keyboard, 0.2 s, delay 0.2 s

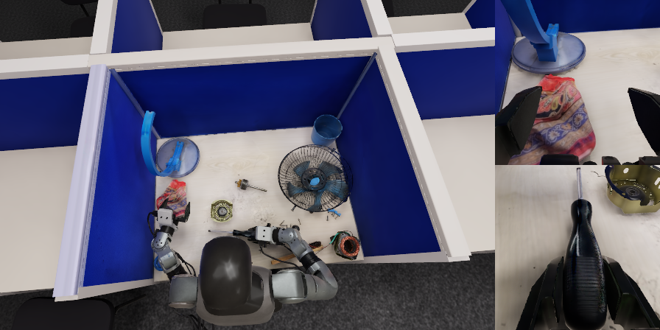R 8 1081 113, -85 52 8, 9 -1 100, 31. L -270 1005 223, 18 29 94, 98 -3 -18, 82. Camera 1101, 0 94 35, 100 0 0

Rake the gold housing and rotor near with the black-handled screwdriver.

R> f5 x31
